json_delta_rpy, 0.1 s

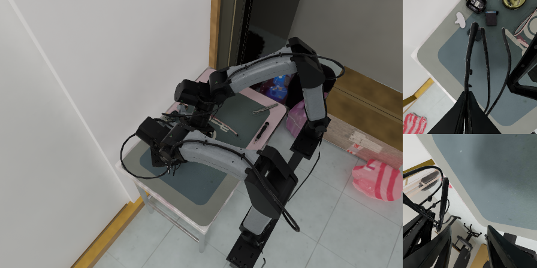R 317 129 115, -2 67 -74, -52 -64 -56, 46. L 349 202 126, 33 -17 -93, -71 -69 -12, 5. Camera 26 499 970, 28 -43 -86, -83 -55 0

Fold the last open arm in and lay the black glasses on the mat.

{"right": {"position": {"x": 1.6, "y": 0.9, "z": 0.0}, "rotation": {"roll": 0.0, "pitch": -0.1, "yaw": 0.1}, "grip": 0.48}, "left": {"grip": 0.00}}
